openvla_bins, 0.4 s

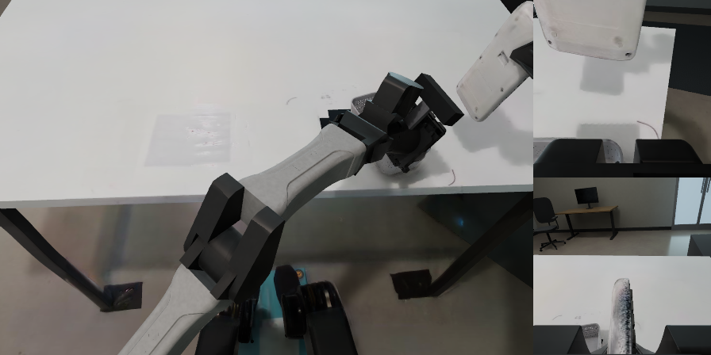R 390 -184 579, -26 -64 72, 96 -13 23, 20. L 292 -40 737, 81 2 58, 35 79 -51, 3. Camera 614, 1 -60 -80

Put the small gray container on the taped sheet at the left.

128 128 128 128 128 128 0 119 112 106 128 123 122 0
